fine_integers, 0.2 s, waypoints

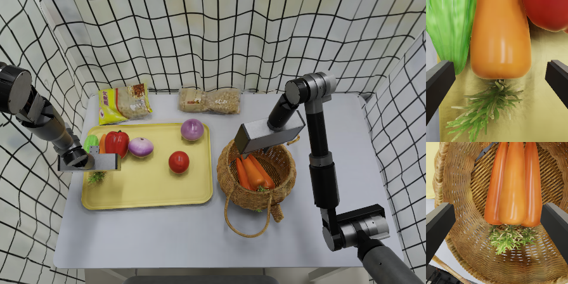R 490 -127 191, 5 15 -99, 35 -93 -13, 56. L 512 353 57, 36 16 -92, 9 -99 -13, 58. Camera 79 -8 981, 49 0 -87, 0 -100 0
48996,-12653,19095,-29500,-5204,-1172,5601,51236,35311,5716,-29383,-978,-5551,5770

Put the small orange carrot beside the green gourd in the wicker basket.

49089,-12693,19129,-29520,-5193,-1189,5652,51409,35380,5251,-29273,-1185,-5651,5801
